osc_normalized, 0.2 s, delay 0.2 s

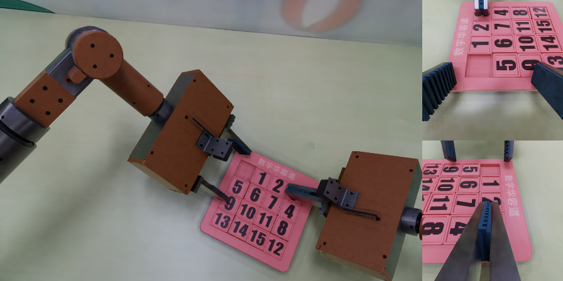R 360 -106 26, 37 68 -63, 88 -47 1, 0. L 396 -1 26, -32 -63 -71, -89 45 0, 79. Camera 242 41 556, 37 -2 -93, -1 -100 1

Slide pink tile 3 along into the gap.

[0.036, 0.064, -0.002, 0.000, 0.000, 0.000, 1.00, 0.000, 0.000, 0.000, 0.000, 0.000, 0.000, -0.80]
